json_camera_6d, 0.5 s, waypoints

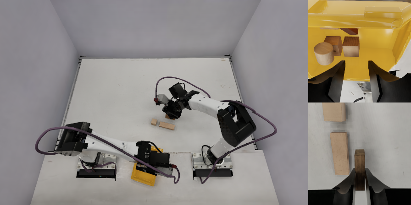R 103 81 985, -45 37 81, 27 -81 52, 15. L -52 298 849, 9 45 89, -30 86 -41, 41. Camera 964, -1 -48 -88
{"right": {"position": [0.103, 0.081, 0.985], "rotation": [-0.850, -0.455, -0.266, 0.273, -0.812, 0.516], "gripper": 0.015}, "left": {"position": [-0.052, 0.298, 0.849], "rotation": [0.951, 0.226, -0.213, -0.297, 0.862, -0.411], "gripper": 0.041}}

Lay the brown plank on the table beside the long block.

{"right": {"position": [0.093, 0.077, 0.997], "rotation": [-0.834, -0.443, -0.330, 0.237, -0.826, 0.511], "gripper": 0.001}, "left": {"position": [-0.053, 0.303, 0.868], "rotation": [0.954, 0.230, -0.192, -0.289, 0.874, -0.391], "gripper": 0.041}}
